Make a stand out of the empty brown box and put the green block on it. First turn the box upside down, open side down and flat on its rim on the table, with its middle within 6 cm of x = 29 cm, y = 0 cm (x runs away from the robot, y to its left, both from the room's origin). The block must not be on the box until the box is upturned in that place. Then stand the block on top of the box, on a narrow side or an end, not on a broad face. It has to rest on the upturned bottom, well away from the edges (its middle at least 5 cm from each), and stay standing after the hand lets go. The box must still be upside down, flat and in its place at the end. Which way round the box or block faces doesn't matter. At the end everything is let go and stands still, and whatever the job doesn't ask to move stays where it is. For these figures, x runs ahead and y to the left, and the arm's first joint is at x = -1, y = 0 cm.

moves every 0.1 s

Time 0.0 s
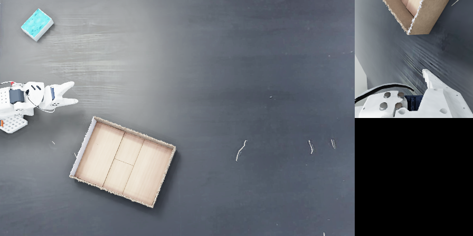C578 R446842336578562511440578482115

R504498499497499500493
R507499499494496503493
R514498497488494506480
R520495495484492507483
R528492490479488510463
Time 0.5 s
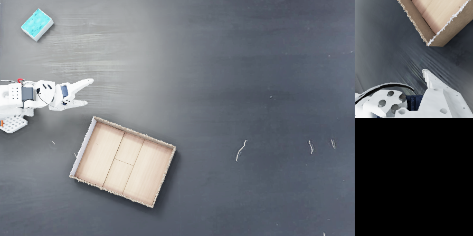C578 R455838334574567505440570460090

R535490487475485510471
R540496483475482512460
R542503479475480514468
R538506477478480514477
R533506478481481512491
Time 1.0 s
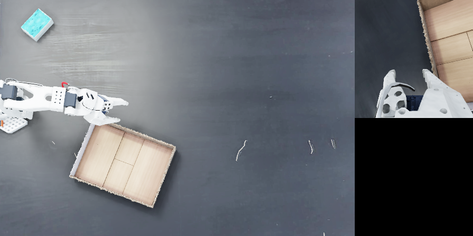C578 R476835323561579494453530417038

R527505480486484511500
R523505482489486510500
R516505487492490507500
R509506492496493506500
R503504498498496504500
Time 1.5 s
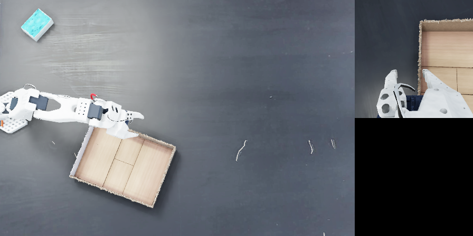C578 R485835315553584490468510406037

R500504501
R498505501
R498504501
R498504502
R498504502500499503500
R498504502500499503500
R498504502
R498505502
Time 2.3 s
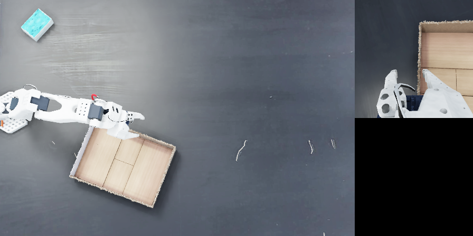C578 R486835315553584490468510406037

R498505502
R498505502
R498504502
R498505502
R496518503501499508500
R495530503502499514500
R496535503502499513500
R498534503501499509500
R497529502501499507500
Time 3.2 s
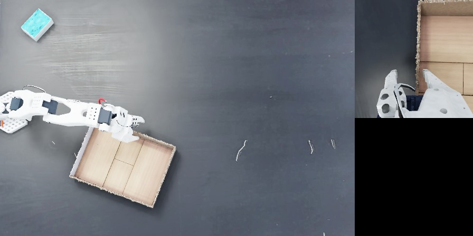C578 R485848315541591493467508406037

R496525503501499506500
R497514502500499504463
R495509503501499504463
R496506503500499504477
R496506502500499504500
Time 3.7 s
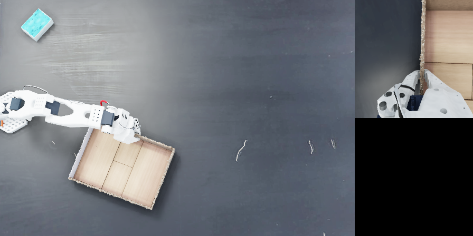C578 R485852315540592493467507406004

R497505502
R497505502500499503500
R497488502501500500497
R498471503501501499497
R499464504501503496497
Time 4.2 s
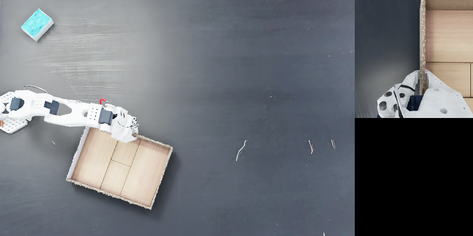C578 R484846315539592493465508406004

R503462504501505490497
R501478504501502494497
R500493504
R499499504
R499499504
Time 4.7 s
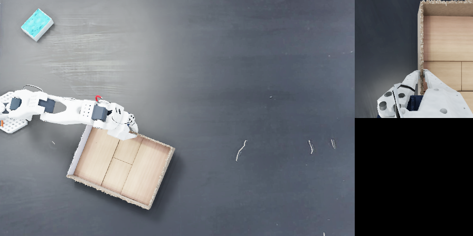C578 R484838315545589492462511408004

R500499503
R500500504
R499500504
R499500503
R499500504
R499500504
R500500503
R499500503
R499500504
R500485506502504494497
R501470508504508487497
R502458510507511479497
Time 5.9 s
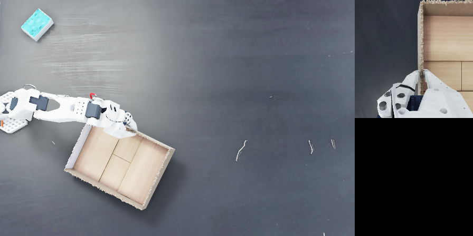C578 R485830315556582490454521414004

R502453513510513475497
R500453515512511475497
R500455514513510475497
R500460514515508475497
R500465514516507476497
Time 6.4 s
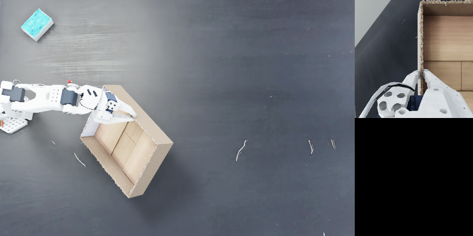C578 R486806320586549489456562435004

R500472514518505476497
R500476514519503476497
R498485515519501477497
R498491514519499476497
R498499514520497478497
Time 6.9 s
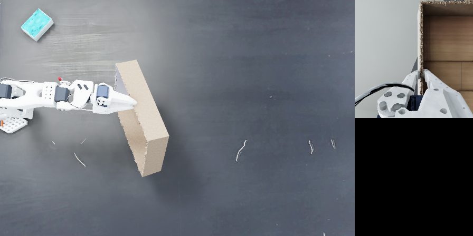C578 R486797324599507492491594466004

R498503514521495478497
R498507514521494478497
R498509513521492479497
R499520513519490482497
R499526513517490483497
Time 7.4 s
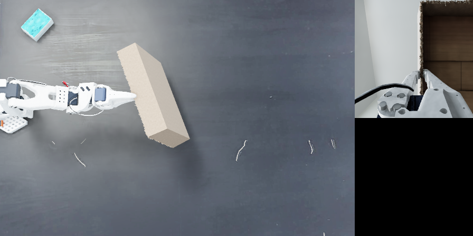C578 R485801328593464498536593504004

R499533511515490487497
R499536511513490490497
R500528509509492493497
R500517509506493493497
R500506507503496495497
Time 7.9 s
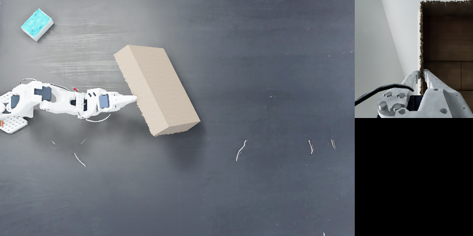C578 R484815331586449500549584524004

R501501506501497499497
R496505501499500506540
R491511497497502513540
R485521493493505522540
R482528491489507528540
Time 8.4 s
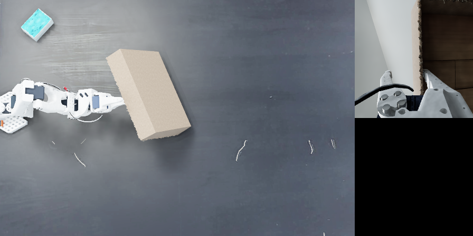C578 R480819329594466499534593517051

R484529494483507527540
R486526500478504524540
R489522501475503520540
R490519500473501516528
R492518500472500515514
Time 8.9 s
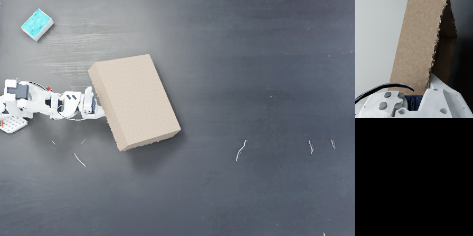C578 R474830328600501496498596471113

R492518501472498514500
R492519501472497514500
R491521501472496514500
R492521501471494512500
R492523501471493512500
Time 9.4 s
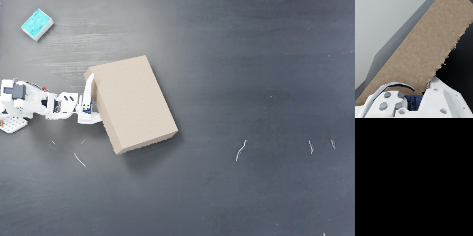C578 R471838328598519495484564425115

R492526501472493512500
R492526501471492511500
R491527501471490513500
R491525501472490513500
R487520500479491518500
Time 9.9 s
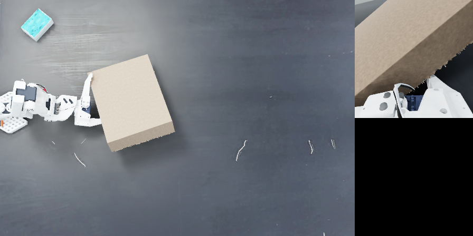C578 R468848328594534495489516402116

R484516499485493523500
R480513496491497526500
R476511493498501528500
R476505491502505526500
R480498489502506523500
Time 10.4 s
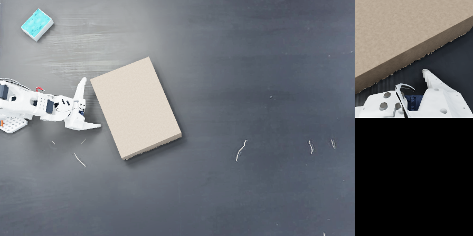C578 R458854324567574492485503401116

R481495489503507524500
R481492488504507524500
R486489491503506517500
R491488495502503510500
R496493498501501505500
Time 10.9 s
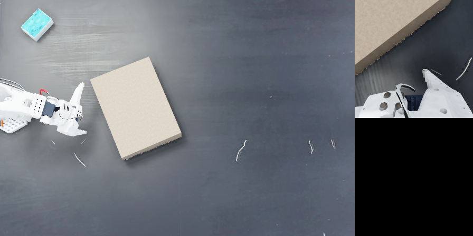C578 R450849320541591491474502404116

hold
R498501501
R497502502
R498501502
R498502501
R498502501
R498501502
R498502502
R498502501
R498502501
R498502502
R498501502
R499496516501493504493
R502490530502486505493
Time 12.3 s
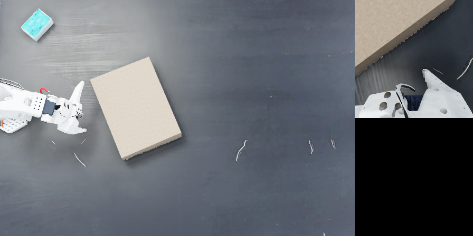C578 R451847323539592494479502402112

R502484545502479504485
R498481554502476505488
R490484556502474505482
R483489556501474506487
R474497554499473507482
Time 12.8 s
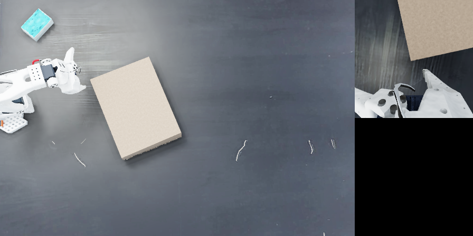C578 R447839351532594513522506403087

R469502552498473506488
R461504546497473507490
R456504541496473506495
R451504534496474505500
R448504528495474505500
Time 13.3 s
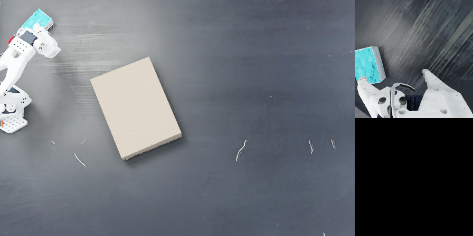C578 R427839374515596522564507424074

R457504518495479503500
R465504510496484502500
R480503504497491502500
R492502500497496501500
R497502498497499501500
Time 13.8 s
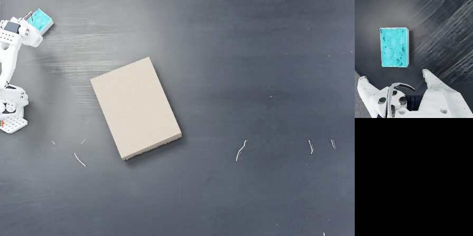C578 R416840379509597523577508436074

R497502498497499501500
R497503499
R497503498
R497502498
R496502498
R497502498
R497502499
R497502499
R497502498
R497502498
R498504505494498502500
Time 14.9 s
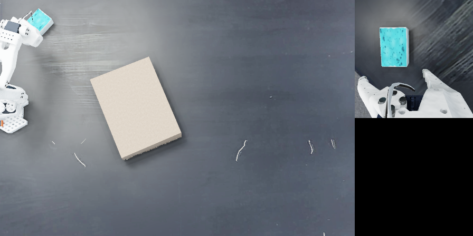C578 R416840379509597521576507436074

R500506512491498503500
R502509518488498503500
R502511522486498504500
R501520518488498503500
R500528514491498502500
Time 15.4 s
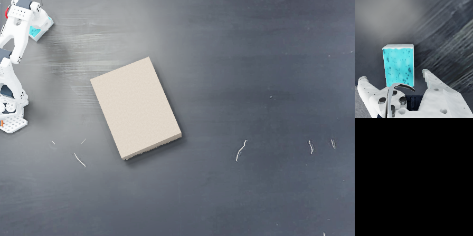C578 R419846389504600504576500435074

R497526505494498502500
R496522500497498501500
R495514497497498501460
R494507496496498501460
R495504497497498501460
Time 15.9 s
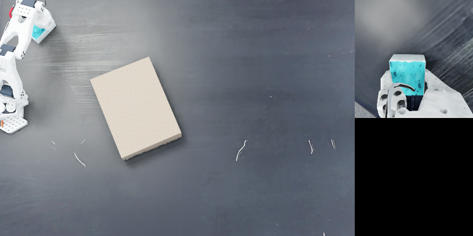C578 R420852391504600504577500436041

R495505496496499501460
R496504496496499501462
R496504496496498501462
R496505496497499501462
R500493497499500500490
R504483496501501500490
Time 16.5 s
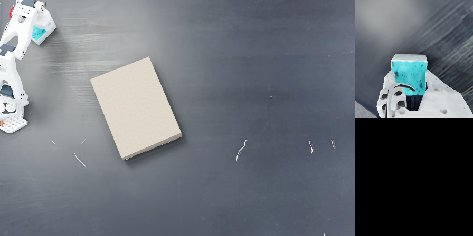C578 R419851390503600503576499436039

R517479496508505497490
R530477497514509495490
R525486494511508495490
R518493493508505496490
R508498495503502498490
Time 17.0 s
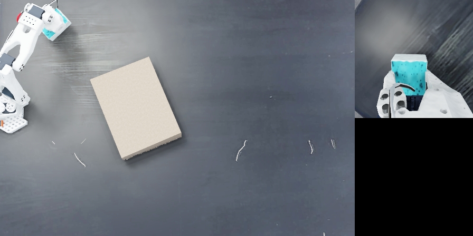C578 R432841389514596523568507427039

R500501497
R497503498
R497503498
R497502498
R497502498
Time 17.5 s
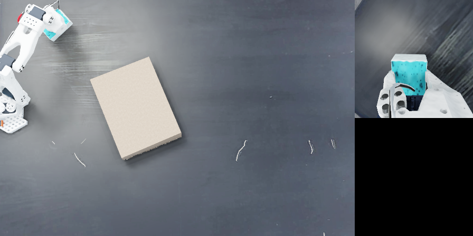C578 R432841389514596523567508427039

R497502498
R497502498
R497502498
R497502498
R497502498
R497502498
R497503498
R511498495504503497490
R525493491510507493490
R537488483514512488490
R543486478516514484490
R544486471515515482490
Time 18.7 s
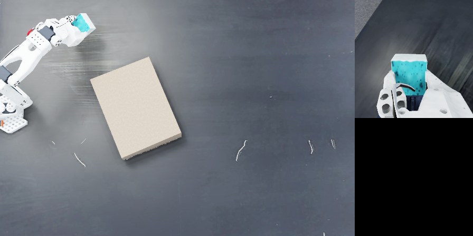C578 R450834381542581541555514417039

R541487468513515480490
R538486465510515479490
R536487462508515479490
R533492458506516478490
R529497456504517478490
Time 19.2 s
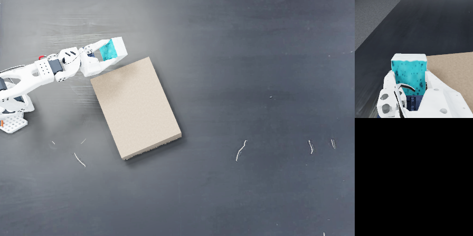C578 R472826361583544534533511406039

R525501454502517479490
R522505452500517479490
R517511451498517481490
R514512451497517482490
R508515464497513488490
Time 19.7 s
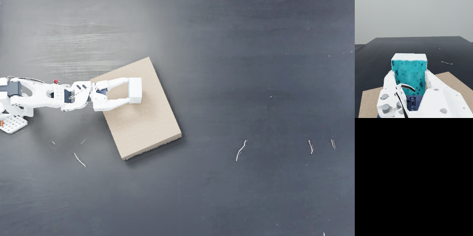C578 R482825335600502504504502400039

R503518477497508494490
R501516489498504498490
R501517496
R501509500
R500505501
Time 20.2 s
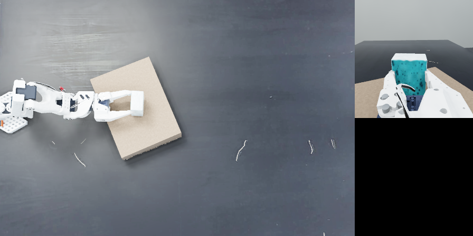C578 R483830330600497497497500400038

R499504497500501502540
R498504492500503502540
R490503492500503502535
R482502494500502502515
R474497498500501506500
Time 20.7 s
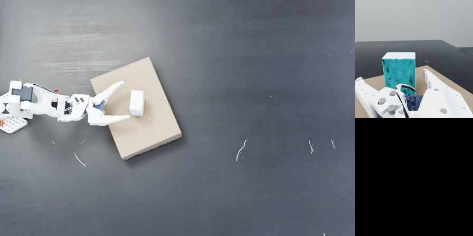C578 R478829326600497493493500400078

R469491501500500509500
R474488502500500510500
R482487502500500510500
R489488502500500508500
R492491501500500507500
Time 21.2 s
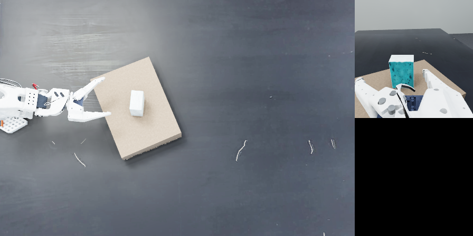C578 R468822326599513492492500400078

R496496501500500504500
hold
R500502501
R500502500
R500503501
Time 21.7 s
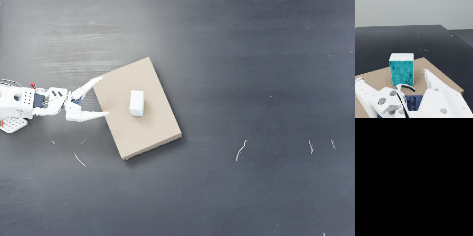C578 R467821326599515492492500400078

R500502501
R500502501
R500503501
R500502501
R500502501
